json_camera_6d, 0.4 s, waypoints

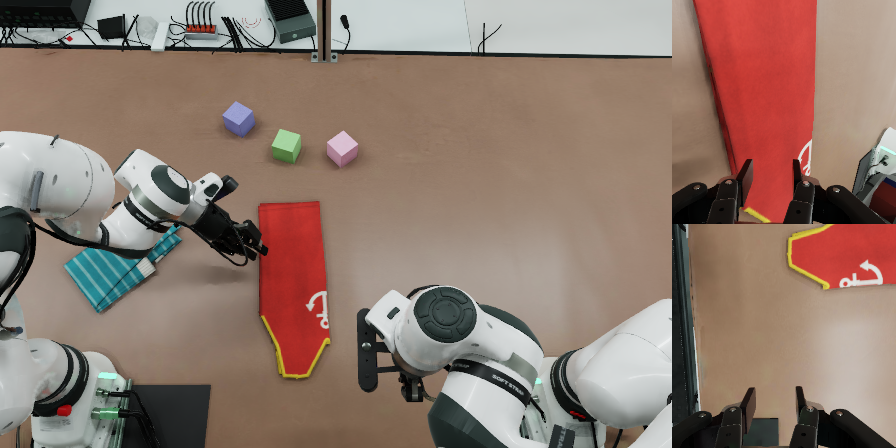R 123 259 879, -2 44 90, -1 -90 44, 41. L -184 68 1142, 66 53 53, 74 -31 -60, 39. Camera 1145, 2 -44 -90
{"right": {"position": [0.123, 0.259, 0.879], "rotation": [-1.000, 0.001, -0.021, -0.010, -0.899, 0.438], "gripper": 0.041}, "left": {"position": [-0.184, 0.068, 1.142], "rotation": [0.154, -0.790, 0.593, 0.736, -0.308, -0.602], "gripper": 0.039}}

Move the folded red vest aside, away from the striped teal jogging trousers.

{"right": {"position": [0.057, 0.268, 0.910], "rotation": [-1.000, 0.001, -0.018, -0.009, -0.899, 0.438], "gripper": 0.065}, "left": {"position": [-0.273, -0.031, 1.075], "rotation": [-0.197, -0.812, 0.550, 0.869, -0.404, -0.285], "gripper": 0.040}}
